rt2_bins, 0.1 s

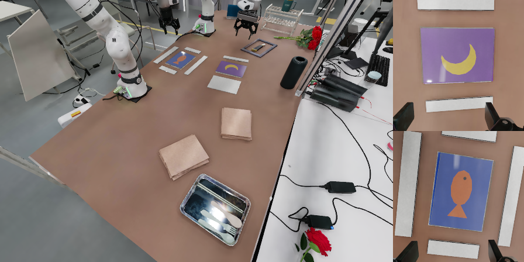R 23 -90 222, 9 6 -99, 99 13 10, 87. L 492 94 228, -11 -2 -99, -98 -14 11, 87. Camera 819 -1102 767, -30 51 -80, 87 50 -1

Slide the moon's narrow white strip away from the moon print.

0 128 128 128 128 128 128 4 127 128 128 128 128 126 1
